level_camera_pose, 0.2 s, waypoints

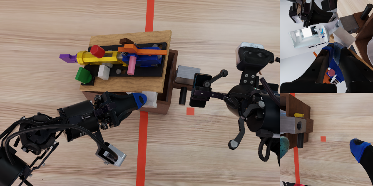R 162 654 176, -15 88 45, 98 20 -8, 94. L 6 601 140, 89 24 38, -28 96 6, 0. Camera 819, 0 97 24, 100 0 0
R541664294485588545598520492094 L502650285589524538472596506000

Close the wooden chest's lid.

R541664294485588545598520492095 L504655285589524538471596506000
